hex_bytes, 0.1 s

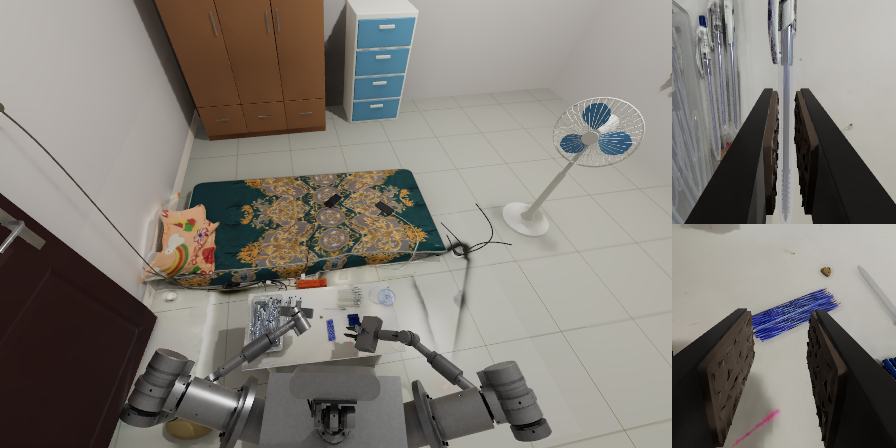R 77 1392 440, -74 62 26, 34 0 94, 24. L -168 1402 535, -5 94 34, 100 7 -6, 7. Camera 1498, 1 79 62, 100 -1 0

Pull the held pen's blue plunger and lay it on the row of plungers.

800800800800800800B127F984F7BF7FD81C845F38
